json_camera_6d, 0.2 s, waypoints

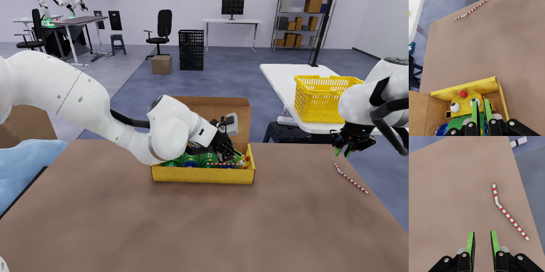R 483 57 802, 3 69 73, 96 18 -21, 28. L 115 71 802, 73 48 48, -2 72 -69, 13. Camera 595, 1 -84 -54
{"right": {"position": [0.483, 0.057, 0.802], "rotation": [0.276, -0.703, 0.655, 0.961, 0.181, -0.211], "gripper": 0.028}, "left": {"position": [0.115, 0.071, 0.802], "rotation": [0.678, -0.496, -0.543, -0.023, 0.723, -0.690], "gripper": 0.013}}

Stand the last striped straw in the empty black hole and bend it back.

{"right": {"position": [0.522, 0.062, 0.852], "rotation": [0.185, -0.767, 0.614, 0.982, 0.118, -0.149], "gripper": 0.027}, "left": {"position": [0.105, 0.026, 0.762], "rotation": [0.767, -0.498, -0.404, 0.006, 0.636, -0.772], "gripper": 0.034}}
